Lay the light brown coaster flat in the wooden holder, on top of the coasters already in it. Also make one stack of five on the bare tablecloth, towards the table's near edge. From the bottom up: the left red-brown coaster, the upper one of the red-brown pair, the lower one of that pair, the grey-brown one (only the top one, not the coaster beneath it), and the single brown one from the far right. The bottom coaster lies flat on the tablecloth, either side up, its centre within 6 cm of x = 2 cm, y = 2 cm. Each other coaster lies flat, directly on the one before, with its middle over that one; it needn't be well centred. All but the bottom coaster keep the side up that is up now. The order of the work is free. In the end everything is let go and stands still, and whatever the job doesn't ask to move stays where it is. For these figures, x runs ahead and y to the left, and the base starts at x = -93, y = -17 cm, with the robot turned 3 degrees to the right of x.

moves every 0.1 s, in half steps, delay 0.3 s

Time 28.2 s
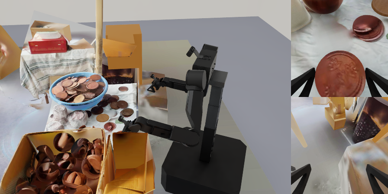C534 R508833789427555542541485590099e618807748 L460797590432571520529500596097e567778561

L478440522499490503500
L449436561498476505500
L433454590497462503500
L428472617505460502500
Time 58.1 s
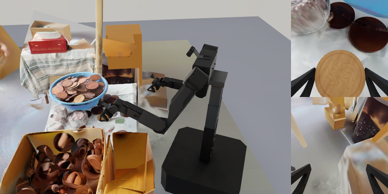C534 R508833789427555542541485590099e618807748 L423794633435574517525500597087e519772584

L464472437505434507490
L463488440505432502490
L458490439504436499490
L455492443504442499490
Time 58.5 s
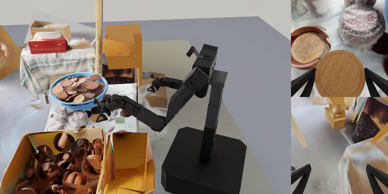C534 R508833789427555542541485590099e618807748 L417784614431570482476501597087e514769589

L458498444504450499490
L464504443503458497490
L473506448503468497490
L481506452504474499490
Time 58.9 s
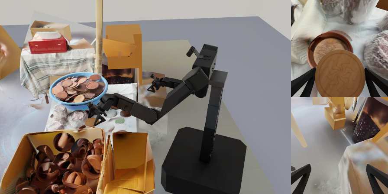C534 R508833789427555542541485590099e618807748 L410784602443570457439500580087e506765600

L491506471504484500490
L496508491506492500490
L496500500
L494492502
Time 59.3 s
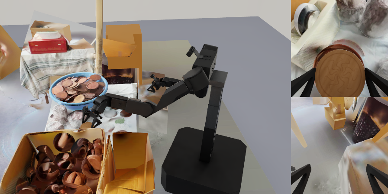C534 R508833789427555542541485590099e618807748 L406786593452570447427502568087e500759607

L494488502
L494484502
L493484503
L493484503
